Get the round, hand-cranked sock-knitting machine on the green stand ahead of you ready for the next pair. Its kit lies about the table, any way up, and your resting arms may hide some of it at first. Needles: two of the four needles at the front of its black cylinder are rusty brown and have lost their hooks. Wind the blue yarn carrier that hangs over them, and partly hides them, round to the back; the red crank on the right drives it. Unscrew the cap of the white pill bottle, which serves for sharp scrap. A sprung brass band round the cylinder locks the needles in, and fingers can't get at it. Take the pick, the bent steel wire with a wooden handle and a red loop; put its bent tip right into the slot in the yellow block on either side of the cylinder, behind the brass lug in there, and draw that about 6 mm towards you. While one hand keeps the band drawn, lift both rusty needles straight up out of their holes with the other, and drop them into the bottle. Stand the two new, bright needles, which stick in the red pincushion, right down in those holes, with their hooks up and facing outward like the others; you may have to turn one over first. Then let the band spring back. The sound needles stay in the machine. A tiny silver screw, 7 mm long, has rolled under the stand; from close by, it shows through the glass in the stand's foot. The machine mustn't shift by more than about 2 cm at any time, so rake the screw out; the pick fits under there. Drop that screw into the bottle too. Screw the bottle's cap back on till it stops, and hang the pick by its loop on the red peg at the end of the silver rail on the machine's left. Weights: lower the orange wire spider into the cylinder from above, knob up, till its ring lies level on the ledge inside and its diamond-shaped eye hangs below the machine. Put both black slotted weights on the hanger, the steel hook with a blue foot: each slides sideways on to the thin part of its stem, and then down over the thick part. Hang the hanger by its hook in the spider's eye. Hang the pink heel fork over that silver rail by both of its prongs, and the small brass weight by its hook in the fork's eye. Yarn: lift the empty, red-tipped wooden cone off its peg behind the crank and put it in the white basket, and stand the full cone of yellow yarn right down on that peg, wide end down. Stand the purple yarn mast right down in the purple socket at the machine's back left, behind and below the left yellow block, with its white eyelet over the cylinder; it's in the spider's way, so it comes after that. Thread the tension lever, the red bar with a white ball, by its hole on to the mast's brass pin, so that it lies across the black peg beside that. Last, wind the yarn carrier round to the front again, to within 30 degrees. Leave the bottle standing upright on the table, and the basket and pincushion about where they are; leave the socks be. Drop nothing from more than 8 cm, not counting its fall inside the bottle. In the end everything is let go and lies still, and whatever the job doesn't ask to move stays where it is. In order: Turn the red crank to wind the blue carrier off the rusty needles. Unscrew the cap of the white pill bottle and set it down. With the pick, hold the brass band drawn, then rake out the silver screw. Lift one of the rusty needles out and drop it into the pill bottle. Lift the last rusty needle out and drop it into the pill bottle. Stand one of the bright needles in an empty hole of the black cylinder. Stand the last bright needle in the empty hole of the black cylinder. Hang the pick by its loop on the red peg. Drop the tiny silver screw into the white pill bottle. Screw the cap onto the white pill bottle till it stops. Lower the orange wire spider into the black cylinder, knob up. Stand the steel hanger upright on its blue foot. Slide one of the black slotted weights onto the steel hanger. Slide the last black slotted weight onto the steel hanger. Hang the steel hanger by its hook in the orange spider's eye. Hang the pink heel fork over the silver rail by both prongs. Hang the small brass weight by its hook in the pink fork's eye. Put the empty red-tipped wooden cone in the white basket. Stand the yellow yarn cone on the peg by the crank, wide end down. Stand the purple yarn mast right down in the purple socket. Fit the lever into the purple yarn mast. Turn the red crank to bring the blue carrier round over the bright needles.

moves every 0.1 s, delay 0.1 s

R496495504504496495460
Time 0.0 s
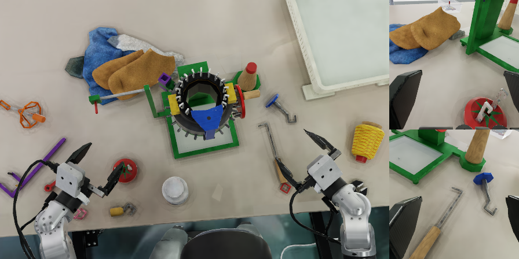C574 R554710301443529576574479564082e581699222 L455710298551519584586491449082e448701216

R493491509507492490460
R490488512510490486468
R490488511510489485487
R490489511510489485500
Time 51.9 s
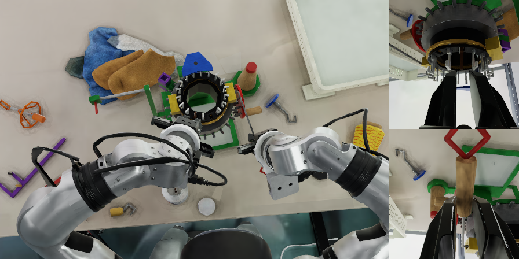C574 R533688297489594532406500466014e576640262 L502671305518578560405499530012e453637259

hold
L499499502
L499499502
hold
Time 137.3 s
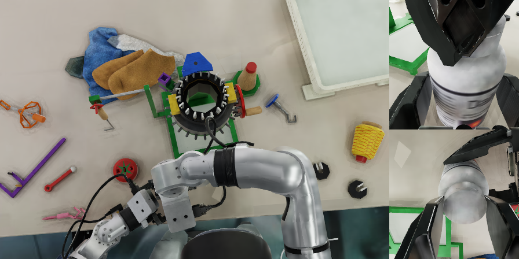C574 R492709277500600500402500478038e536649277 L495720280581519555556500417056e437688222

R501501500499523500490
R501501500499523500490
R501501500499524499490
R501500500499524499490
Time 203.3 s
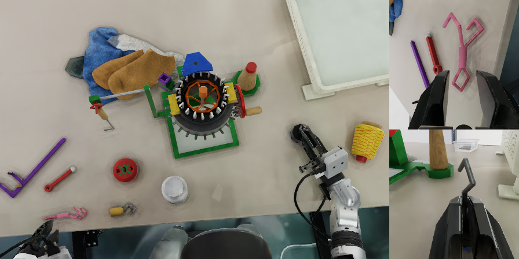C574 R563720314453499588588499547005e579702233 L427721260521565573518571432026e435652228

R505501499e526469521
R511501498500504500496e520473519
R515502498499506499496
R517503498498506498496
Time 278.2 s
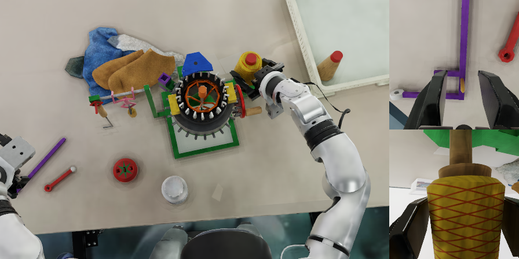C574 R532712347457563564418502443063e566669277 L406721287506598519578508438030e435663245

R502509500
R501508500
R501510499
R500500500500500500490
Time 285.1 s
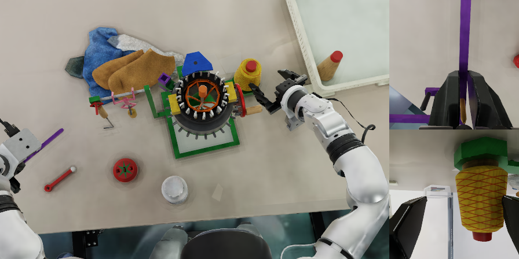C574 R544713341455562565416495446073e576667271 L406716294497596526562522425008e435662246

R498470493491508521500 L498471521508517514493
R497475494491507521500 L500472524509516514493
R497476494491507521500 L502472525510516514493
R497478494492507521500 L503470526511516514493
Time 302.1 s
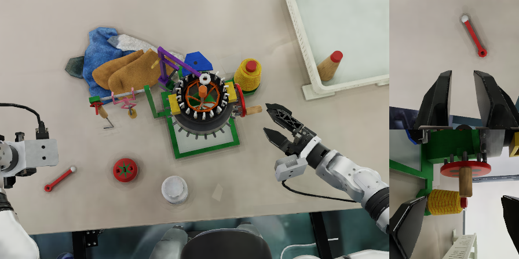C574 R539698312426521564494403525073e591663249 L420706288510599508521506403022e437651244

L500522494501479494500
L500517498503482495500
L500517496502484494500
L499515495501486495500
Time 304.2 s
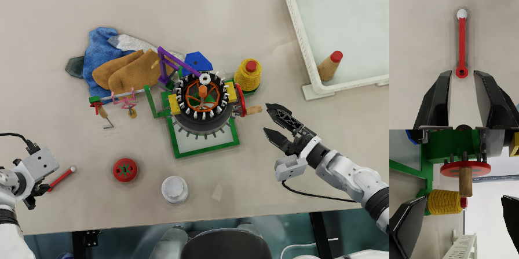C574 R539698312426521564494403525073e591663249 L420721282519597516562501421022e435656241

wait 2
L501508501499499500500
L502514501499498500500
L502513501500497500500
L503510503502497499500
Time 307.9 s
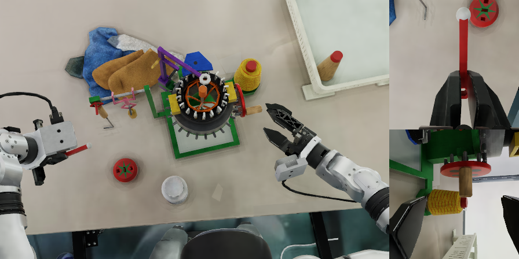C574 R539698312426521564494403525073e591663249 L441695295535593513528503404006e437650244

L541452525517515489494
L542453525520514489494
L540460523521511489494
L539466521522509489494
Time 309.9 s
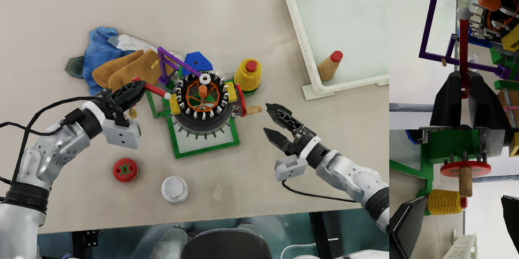C574 R539698312426521564494403525073e591663249 L481666320574518565504595469006e437653247

L509489501521506499494
L509489503518505499494e502509509
L508488503515504499494e501508508
L508486504512502499494
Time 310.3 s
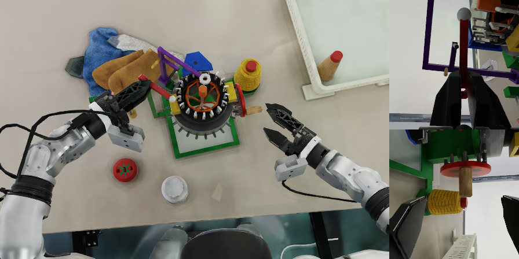C574 R539698312426521564494403525073e591663249 L484668321577508563501599486006e438655250

L508483505508502498494
L505488505504501498494
L503489503503500498494
L502489500503500498494
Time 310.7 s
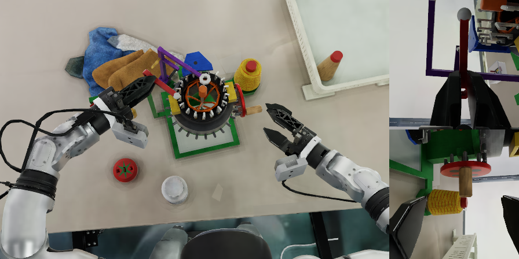C574 R539698312426521564494403525073e591663249 L485666323578505562501600491006e438656252

L502490500503500498494
L501489500503500498494
L501489500503500498494
L501492500
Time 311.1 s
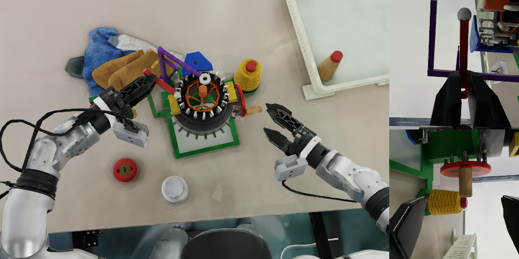C574 R539698312426521564494403525073e591663249 L486665323578504562501600493006e438656252

L501494500
L501496499
L500498500
hold
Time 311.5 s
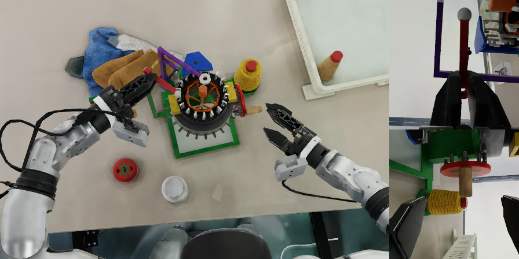C574 R539698312426521564494403525073e591663249 L486664323578502562502600494006e438656252

hold
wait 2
L502500500500500501494
L503499501500499502494
L504499502501497503494
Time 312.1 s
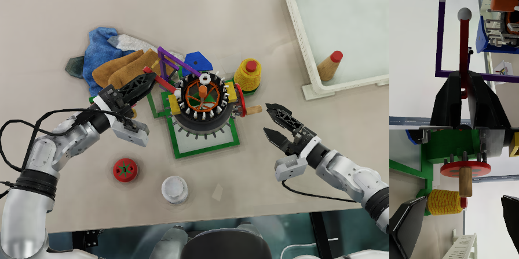C574 R539698312426521564494403525073e591663249 L486663323578502563502600494006e438656252

L504499502501497503494
L502500501500498502494
hold
hold
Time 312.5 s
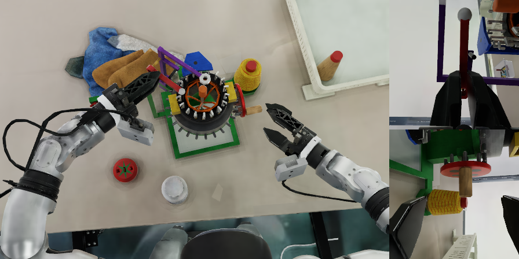C574 R539698312426521564494403525073e591663249 L488663323577504564500600494006e438655252

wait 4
L499500501
L498499502
L498499502
hold
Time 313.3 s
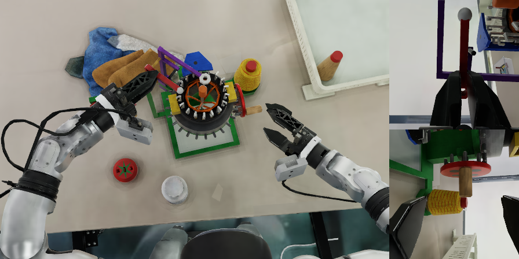C574 R539698312426521564494403525073e591663249 L486663324576504565499600495006e438655252

hold
hold
L503500500
L504500501
L503500501
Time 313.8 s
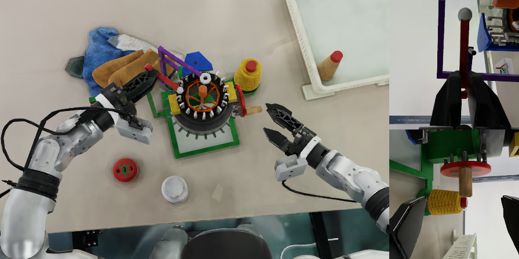C574 R539698312426521564494403525073e591663249 L487663324576504565499600495006e438655252

L502500500
hold
hold
hold
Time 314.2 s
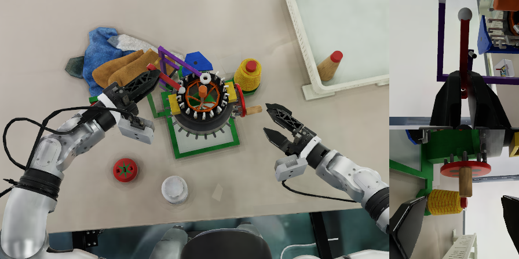C574 R539698312426521564494403525073e591663249 L488663324576504564499600494006e439655253

hold
L501500502
L501501504
L502501505
L502500506
L503500506
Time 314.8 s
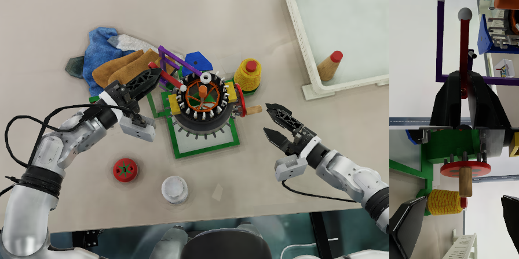C574 R539698312426521564494403525073e591663249 L488663325576504564499600494006e439655254

L504500507
L503500506
L502500506
L503500506
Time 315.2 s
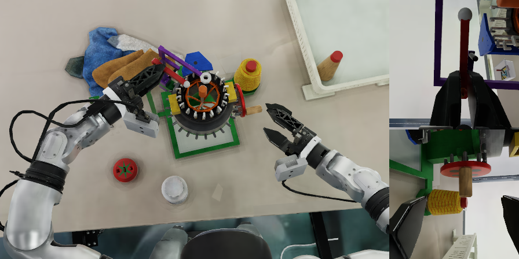C574 R539698312426521564494403525073e591663249 L490663327576504564499600494006e440656256

L503500506
L501500504
L500499502
hold
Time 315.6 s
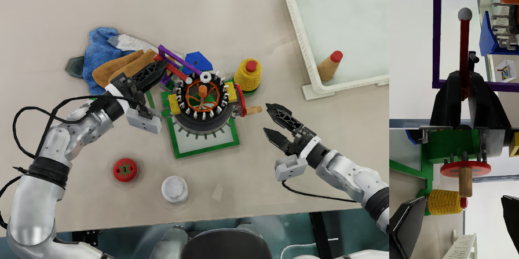C574 R539698312426521564494403525073e591663249 L490664329576504565500600494006e441656257

hold
R500500500500500500463 L500500500501500500520
R500500500500500500463 L500500500501500500520
R500500500500500500477 L500500500500500500514
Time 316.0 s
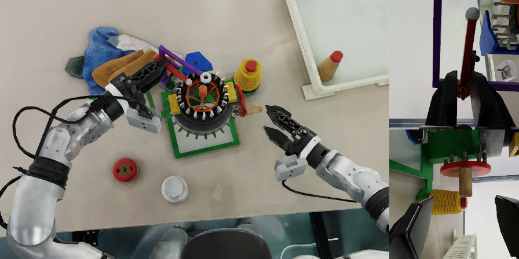C574 R539698312426521564494403525041e591663249 L490663329576503565500600495023e441656257

R500500500500500500495
R501499501 L493501494
R501498501 L488500490
R501497501500499499500 L486500487
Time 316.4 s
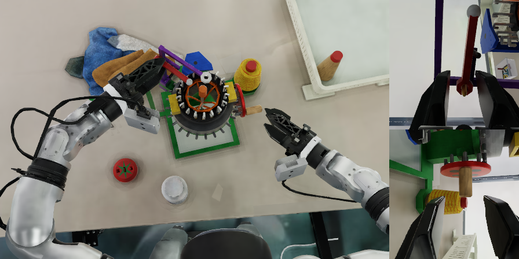C574 R539698312426521564494403525037e591663249 L488663327576503565500600495025e440656256

R501497501 L493502491
R501497501 L494503493
R501498501 L493503494
R501498501 L491503493
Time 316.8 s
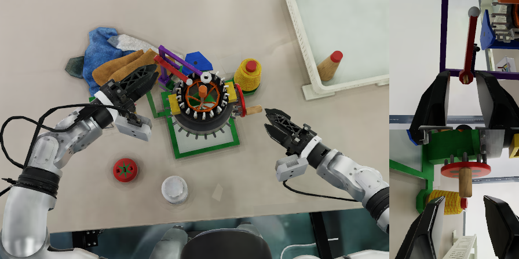C574 R539697312426522563493404525037e591663249 L485662324576503565500600495025e439655252

R501498501 L492503493
L493504494
L493504494
L493504495
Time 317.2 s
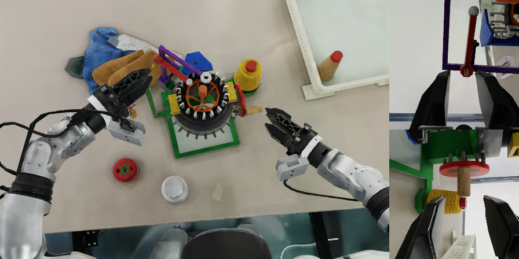C574 R539697312426522563493403525037e591663249 L483662322576503565500600496025e438655250

L495505496
L498505498
L498505499
L498505500
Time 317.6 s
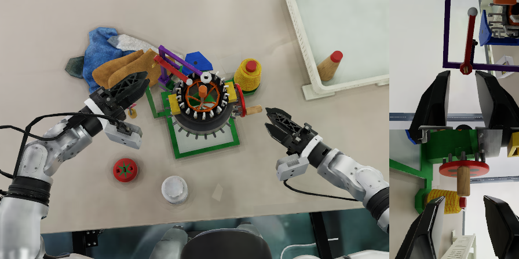C574 R539697312426522563493403525037e591663249 L483662321576503565500600496025e437655249

L498505500
L498505500
L498503500
L499502500
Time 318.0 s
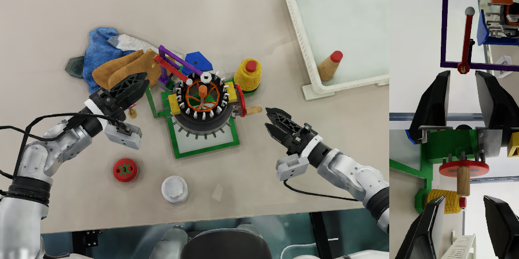C574 R539697312426522563493403525037e591663249 L482662321576504565500600495025e437655249

hold
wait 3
R494502507
R490503512
R491503512
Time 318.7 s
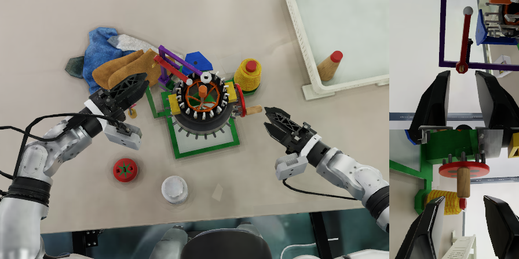C574 R537697314425522563493403525037e591664250 L482663321576504565500600494025e437655249

R493503510
R493503509
R492503508
R495502506
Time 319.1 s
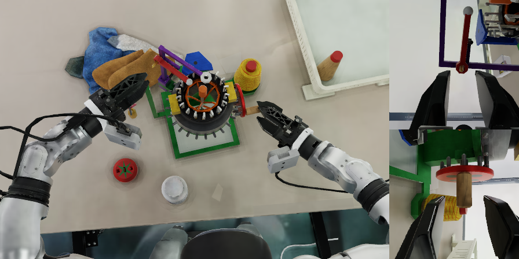C574 R535698317425522563492404525037e590666253 L482663321576504565500600494025e437655249

R495501505
R494500506
R493501506
R493501507
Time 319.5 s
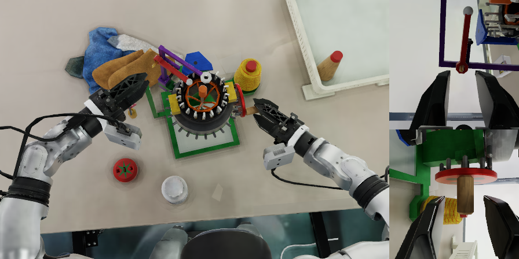C574 R533699318426522563492404525037e589667255 L482663321576504565500600494025e437655249

R495501505
R497500503
hold
R498499500
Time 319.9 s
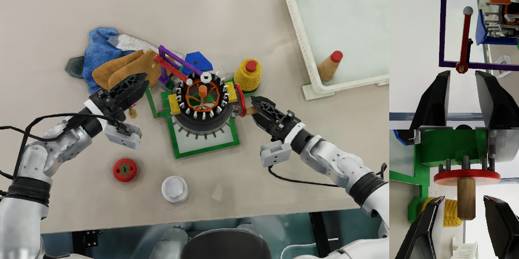C574 R532699319426522563492404525037e588668256 L482663321576504565500600494025e437655249

R498499500
hold
hold
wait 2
R499500500500499501463
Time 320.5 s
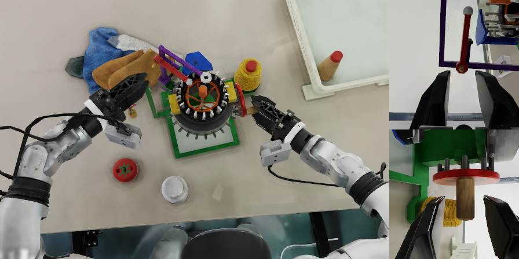C574 R532699320426522564492403525037e588668256 L482663321576504565500600494025e437655249

R499500500500499501463
R500500500500499500478
R501500500500500500485
R501500500500500500485
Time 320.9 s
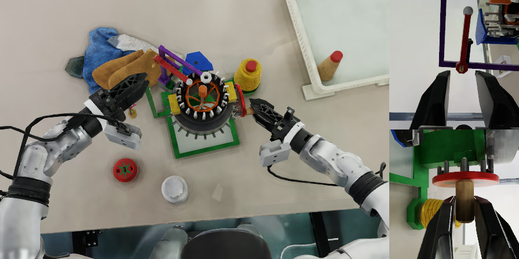C574 R532699319425522563493403525016e588668256 L482663321576504565500600494025e437655249

R500500500500500500485
R500497500
R499494501
R499489504
R498485507
R498486511
